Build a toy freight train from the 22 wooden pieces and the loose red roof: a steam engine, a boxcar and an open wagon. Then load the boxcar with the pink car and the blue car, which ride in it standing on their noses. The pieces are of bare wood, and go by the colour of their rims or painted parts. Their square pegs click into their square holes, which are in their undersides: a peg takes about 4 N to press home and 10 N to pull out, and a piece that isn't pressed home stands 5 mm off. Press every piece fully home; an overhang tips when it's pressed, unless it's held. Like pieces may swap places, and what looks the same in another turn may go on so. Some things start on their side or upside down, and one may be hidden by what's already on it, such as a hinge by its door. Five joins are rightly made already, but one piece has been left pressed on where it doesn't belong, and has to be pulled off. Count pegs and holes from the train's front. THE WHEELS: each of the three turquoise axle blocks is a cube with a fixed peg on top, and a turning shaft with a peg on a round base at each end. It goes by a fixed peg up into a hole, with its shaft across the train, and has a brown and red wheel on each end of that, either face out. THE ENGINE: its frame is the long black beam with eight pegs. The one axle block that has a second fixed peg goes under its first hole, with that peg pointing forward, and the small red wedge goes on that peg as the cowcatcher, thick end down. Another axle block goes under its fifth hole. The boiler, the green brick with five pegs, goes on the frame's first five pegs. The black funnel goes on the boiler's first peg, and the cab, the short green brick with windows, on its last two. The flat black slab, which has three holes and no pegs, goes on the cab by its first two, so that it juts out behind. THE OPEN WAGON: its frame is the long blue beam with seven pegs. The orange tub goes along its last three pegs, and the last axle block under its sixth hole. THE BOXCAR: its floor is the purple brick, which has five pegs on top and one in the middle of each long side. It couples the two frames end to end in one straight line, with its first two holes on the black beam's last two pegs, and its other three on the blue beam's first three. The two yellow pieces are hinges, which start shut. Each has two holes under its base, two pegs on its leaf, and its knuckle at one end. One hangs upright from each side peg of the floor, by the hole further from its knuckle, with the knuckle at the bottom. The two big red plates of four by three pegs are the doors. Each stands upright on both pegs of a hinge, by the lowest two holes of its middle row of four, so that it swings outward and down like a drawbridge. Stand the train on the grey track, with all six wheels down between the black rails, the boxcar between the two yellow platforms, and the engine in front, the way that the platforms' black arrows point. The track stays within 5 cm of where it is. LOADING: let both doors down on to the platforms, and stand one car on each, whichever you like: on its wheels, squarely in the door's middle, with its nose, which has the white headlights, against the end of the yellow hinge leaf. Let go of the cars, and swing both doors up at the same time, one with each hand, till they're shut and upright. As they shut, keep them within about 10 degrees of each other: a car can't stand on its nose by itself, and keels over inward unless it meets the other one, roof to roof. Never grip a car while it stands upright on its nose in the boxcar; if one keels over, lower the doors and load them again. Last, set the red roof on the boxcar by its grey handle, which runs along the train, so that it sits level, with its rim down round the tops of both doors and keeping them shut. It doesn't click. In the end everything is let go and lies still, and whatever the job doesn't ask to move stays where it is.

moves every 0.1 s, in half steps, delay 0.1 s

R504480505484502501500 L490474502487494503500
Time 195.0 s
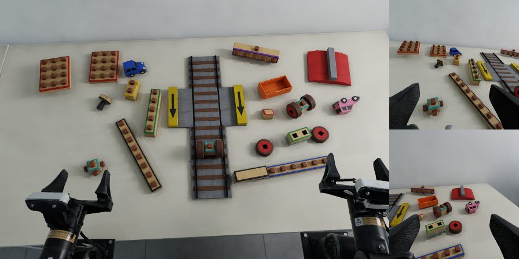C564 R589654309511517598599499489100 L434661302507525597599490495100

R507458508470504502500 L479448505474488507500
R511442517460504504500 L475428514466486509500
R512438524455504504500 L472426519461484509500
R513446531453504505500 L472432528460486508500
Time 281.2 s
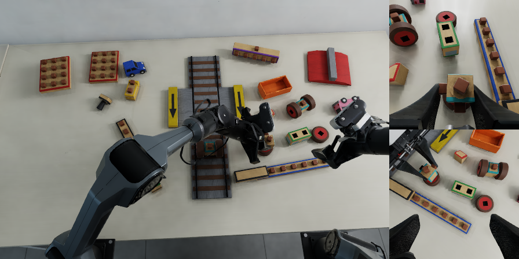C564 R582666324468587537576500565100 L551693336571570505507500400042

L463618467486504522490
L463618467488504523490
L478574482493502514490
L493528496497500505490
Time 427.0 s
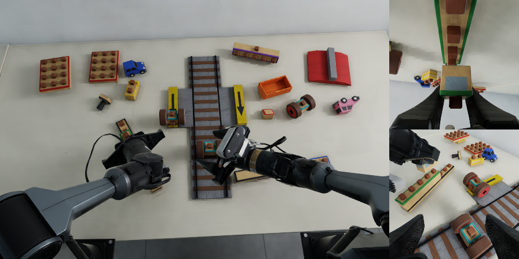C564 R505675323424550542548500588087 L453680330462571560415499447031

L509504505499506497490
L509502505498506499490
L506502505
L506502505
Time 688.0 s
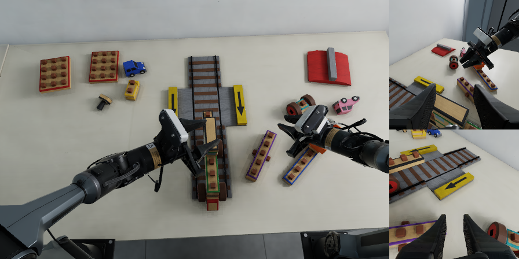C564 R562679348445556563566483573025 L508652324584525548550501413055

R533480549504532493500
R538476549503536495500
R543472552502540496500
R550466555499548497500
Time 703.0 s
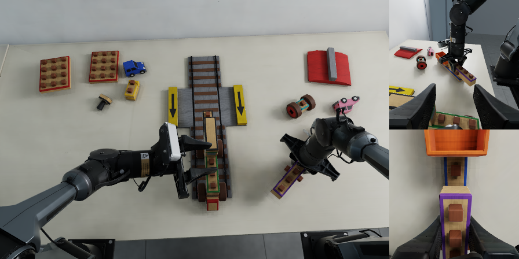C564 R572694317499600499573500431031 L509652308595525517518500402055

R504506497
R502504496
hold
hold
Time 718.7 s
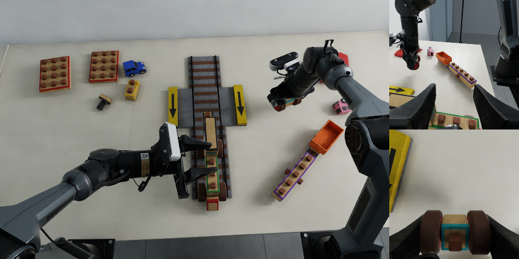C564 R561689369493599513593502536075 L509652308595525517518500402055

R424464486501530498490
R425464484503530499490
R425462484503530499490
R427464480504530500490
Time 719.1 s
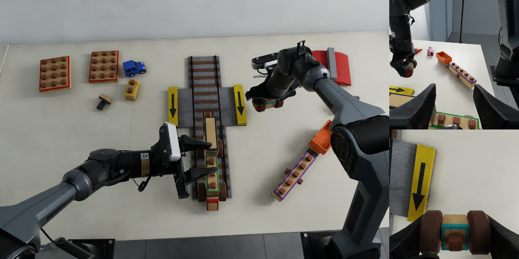C564 R549687366495599513597501524075 L509652308595525517518500402055

R426464478505532498490
R431468476505530498490
R455470486505522498490
R479494493504514500490
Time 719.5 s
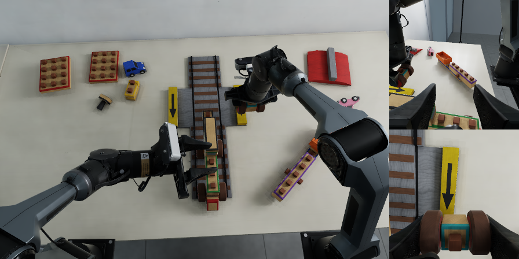C564 R536685362498599514600501510075 L509652308595525517518500402055

R494512499504510500490
R499522502505508498490
R499526502505506498490
R498520504
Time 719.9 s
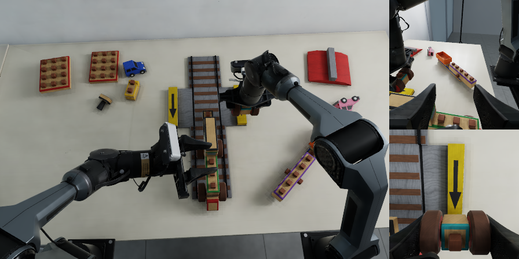C564 R534688361498599516600501506075 L509652308595525517518500402055

R503516504
R504514505
R506514505
R506514505
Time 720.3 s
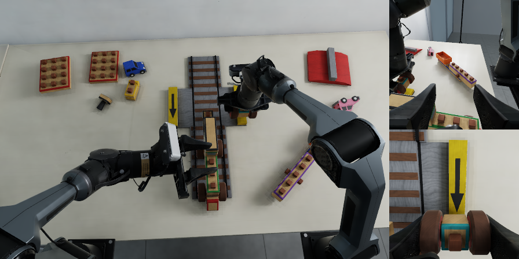C564 R534691361498599516600501505075 L509652308595525517518500402055

R507514504
R507512504
R504508505
R504502505
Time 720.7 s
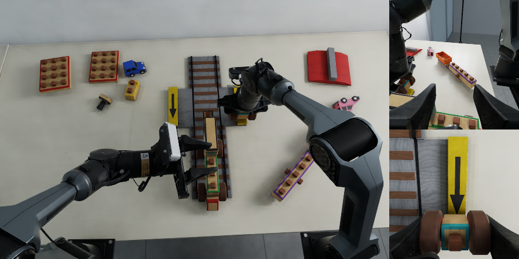C564 R534694361498599516600501505075 L509652308595525517518500402055

R505498503
R505496503
R507496504
R507496504
R507496504
R505496503
R506494505
R506494505
R506494505
R506494505
R506494505
R504494505
R504494505
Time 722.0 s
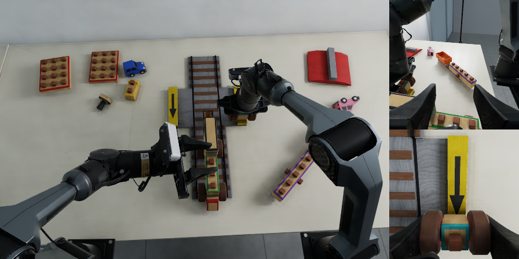C564 R534694361499599516600500505075 L509652308595525517518500402055

R503496504
R501494503
R501494503
R502496501
R502496501
R501494503
R502496501
R502496501
R502496501
R502496501
R501496503
R502496501
R502496501
R502496501
R499496502
R502502501499500502490
R503508499497498501490
R501508498
R502514496
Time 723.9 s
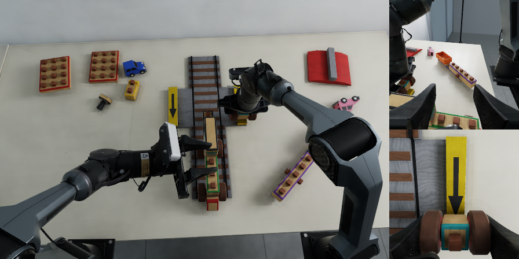C564 R534694361499599516600500505075 L509652308595525517517500402055

R502520496
R501518498
R501520498
R501520498
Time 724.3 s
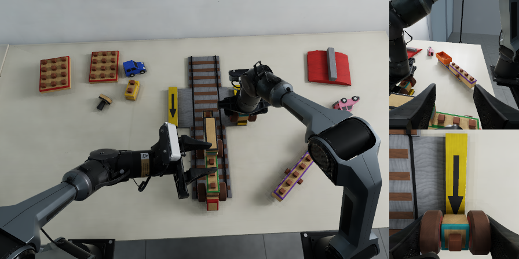C564 R535696361499599516600500506075 L509652308595525517517500402055

R501518498
R501514498
R503510499
R502506501
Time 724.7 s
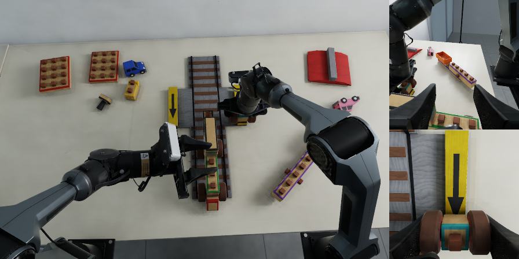C564 R535698361499599516600500506075 L509652308595525517517500402055

R501506498
R503506499
R501506498
R501506498
R503506499
R503506499
R501506498
R501506498
R503506499
R503506499
R500506500
R500508500500500500490
R500508500
R500506500
R500506500
R501506498
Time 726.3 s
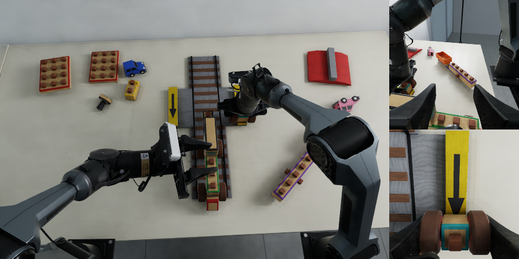C564 R534698361499599517600500506075 L509652308595525517517500402055

R501506498
R501506498
R501506498
R501506498
R501504498
R501504498
R501504498
R500504500
R501504498
R501504498498500499515
R501504498498500499515
R501504498498500499512
hold
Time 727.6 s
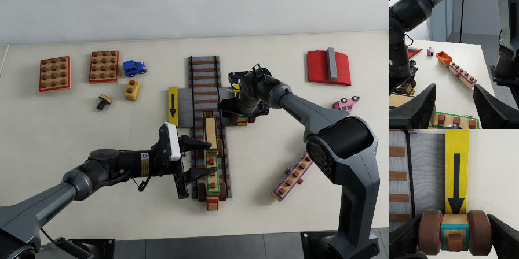C564 R535699361499599516600500506088 L509652308595525517517500402055

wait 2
R496454495501500503500
R494408490501498503500
R472384492512494515500
R453378496521492529500
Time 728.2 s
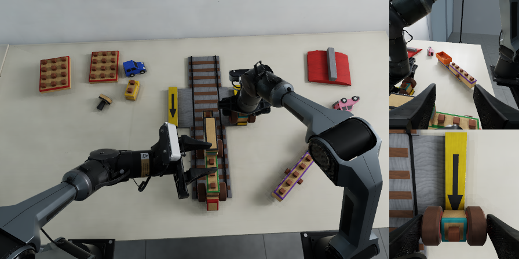C564 R534688360496598519600503507088 L509652308595525517517500402055

R437394499527490539500
R434410497528490542500
R437418497528490542500
R438418497531492541500
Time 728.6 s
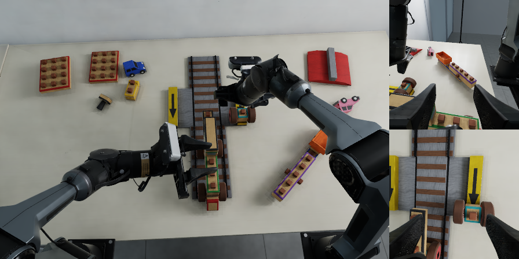C564 R524674360474591531597523513088 L509652308595525517517500402055

R444416500533494542500
R448414500533498540500
R456414502533502540500
R464414504536504539500
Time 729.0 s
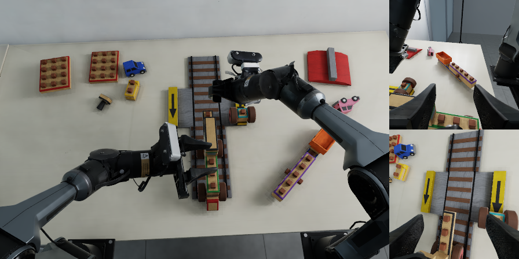C564 R516663359456578545590540519088 L509652308595525517517500402055

R478416507537510537500
R491418509536514534500
R507424513535520532500
R522428514535524529500
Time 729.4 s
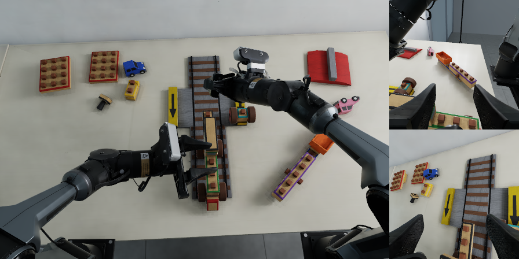C564 R515654360448562559584551520088 L509652308595525517517500402055

R542440515533532524500
R555448515533536519500
R572464513528542512500
R585476510525544508500
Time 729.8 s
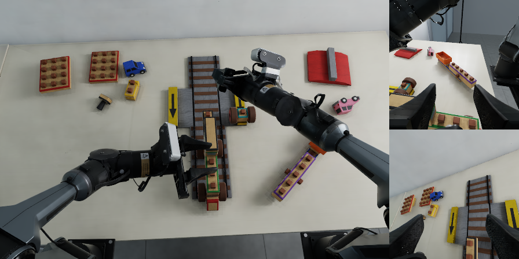C564 R522648362455546577581556514088 L509652308595525517517500402055

R594490506517544502500
R596500502513544497500
R575502498509534496500
R573508493506532492500
